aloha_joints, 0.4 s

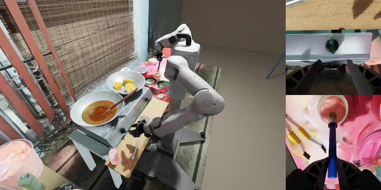R joints 43 -22 -82 -76 3 3 54, 344 -630 394, 0 -38 -93, 100 -1 0, 15. L joints -5 48 61 -114 131 13 6, 201 420 329, 82 -4 -58, 6 100 1, 56. Camera -119 907 1103, 33 -71 -62, -91 -42 0
[-0.080, 0.840, 1.056, -1.991, 2.294, 0.230, 0.101, 0.68, 0.749, -0.378, -1.436, -1.335, 0.048, 0.047, 0.938, 0.18]

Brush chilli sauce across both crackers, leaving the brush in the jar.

[-0.080, 0.840, 1.056, -1.991, 2.294, 0.230, 0.101, 0.68, 0.854, -0.362, -1.478, -1.325, 0.022, 0.001, 0.992, 0.00]
